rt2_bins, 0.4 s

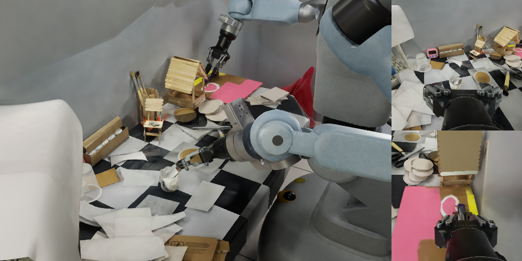R 594 -293 37, 17 54 -83, 99 -12 12, 24. L 296 320 136, 77 -24 -59, -29 -96 2, 104. Camera -124 1007 713, 43 -73 -53, -86 -51 0

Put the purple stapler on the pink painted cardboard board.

0 129 128 122 128 128 128 162 128 128 128 128 128 128 0
